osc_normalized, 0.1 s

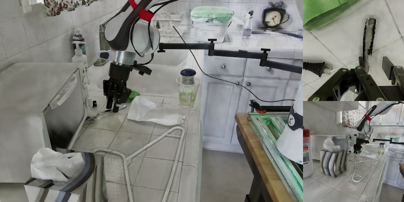R 617 -178 221, 22 22 -95, -71 70 0, 38. Camera 453 636 673, 2 -89 -46, -100 -2 0

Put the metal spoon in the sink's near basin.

[0.002, 0.001, 0.002, 0.000, 0.000, 0.000, 0.16]
